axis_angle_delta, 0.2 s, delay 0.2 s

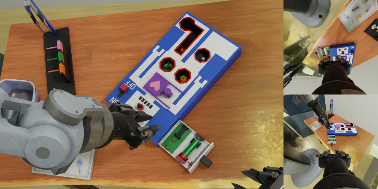R 279 -223 113, 36 46 -81, 78 -63 -1, 25. L 389 -53 87, 32 -34 -89, 74 68 0, 28. Camera 152 -199 850, 36 21 -91, 8 -98 -19

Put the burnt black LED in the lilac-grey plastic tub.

right position: 0.0 0.0 0.0; gripper: 2.6
left position: 2.7 2.9 1.4; rotation: 0.52 0.40 -0.75 4.6; gripper: 2.8
